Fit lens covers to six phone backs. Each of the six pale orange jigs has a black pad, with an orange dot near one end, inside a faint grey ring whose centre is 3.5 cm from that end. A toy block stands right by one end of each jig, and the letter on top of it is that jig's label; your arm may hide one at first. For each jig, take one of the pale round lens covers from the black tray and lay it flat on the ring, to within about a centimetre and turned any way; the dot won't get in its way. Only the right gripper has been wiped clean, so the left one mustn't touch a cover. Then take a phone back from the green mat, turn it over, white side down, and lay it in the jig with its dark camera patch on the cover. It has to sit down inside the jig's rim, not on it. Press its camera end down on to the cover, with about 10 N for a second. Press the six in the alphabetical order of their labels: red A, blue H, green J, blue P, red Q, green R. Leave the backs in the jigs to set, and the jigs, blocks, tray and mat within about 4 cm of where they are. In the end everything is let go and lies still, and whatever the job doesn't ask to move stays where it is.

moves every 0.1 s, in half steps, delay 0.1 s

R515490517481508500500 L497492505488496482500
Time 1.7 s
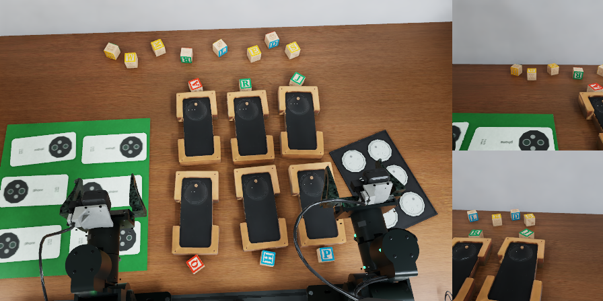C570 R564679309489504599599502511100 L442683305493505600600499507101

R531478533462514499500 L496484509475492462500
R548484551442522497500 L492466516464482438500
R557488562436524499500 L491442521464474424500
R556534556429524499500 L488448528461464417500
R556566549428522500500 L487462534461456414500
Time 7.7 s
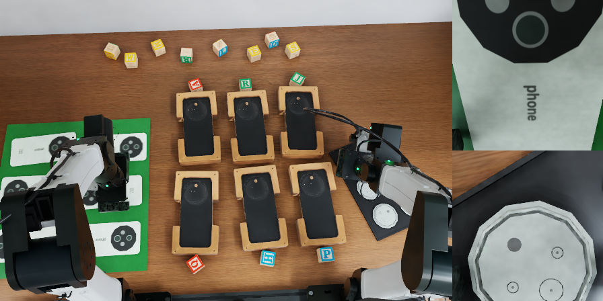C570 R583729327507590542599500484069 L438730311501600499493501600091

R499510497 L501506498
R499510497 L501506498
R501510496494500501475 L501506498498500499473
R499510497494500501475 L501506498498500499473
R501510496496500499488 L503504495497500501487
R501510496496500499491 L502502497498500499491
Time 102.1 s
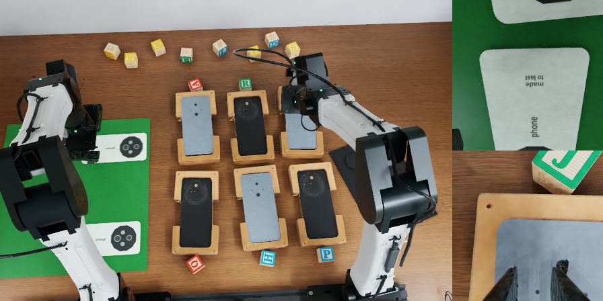C570 R547720369496585553600504502016 L421722339501600498496502600091

R518534488491504492500
R518544476487504491500
R519560464482504491500
R521578454476504489500
R521578454476504489500
R521576454476504489500
R520574456478504490500
R521574457478504490500
R521574457478504490500
R520574456478504490500
R520574456478504490500
R520574456476504489500
R520576456476504489500
R521574457478504490500
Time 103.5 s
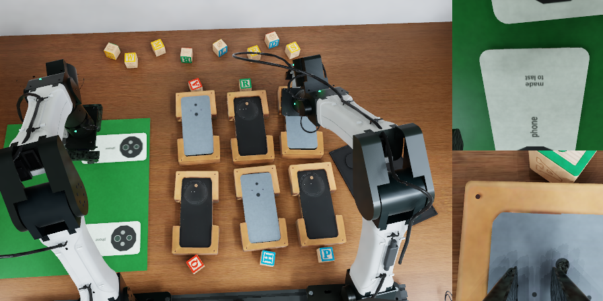C570 R547722369497586551600503502016 L421722339501600498496502600091

R520574456478504490500
R520574456478504490500
R520574456478504490500
R520574456478504490500
R521576454478504490500
R521576454478504490500
R521576454476504489500
R521576454476504489500
R520574456478504490500
R517534482491504492500
R513494509504504493500
R512466510511504495500
R512436515517506497500
R518412509517506497500
R522388503517504497500
R558400471514504493507
R590424444514504490507
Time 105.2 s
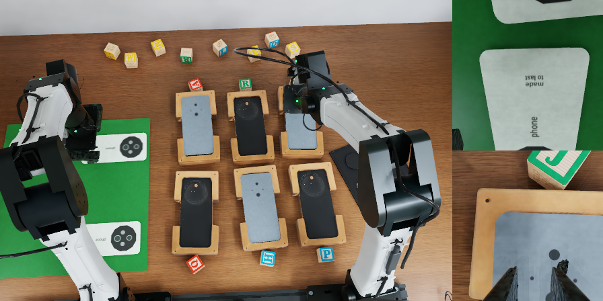C570 R548717368497585552600503501016 L421722339501600498496502600091

R616464409506502487511
R619496392500500486508
R614506389500496486511
R609504390500494486507
R606500390502494487510
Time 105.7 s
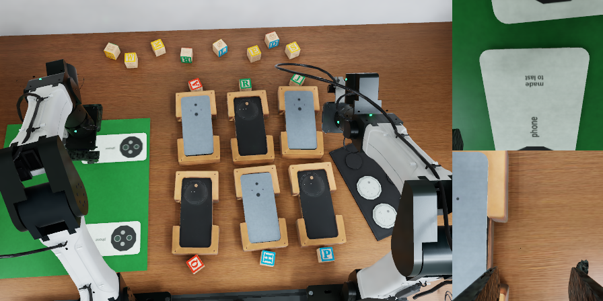C570 R569710353504583555600497498034 L421722339501600498496502600091

R604502394502492487507
R601506392502490487511
R599508393500488486508
R596508391499488487511
R593510392499486487507
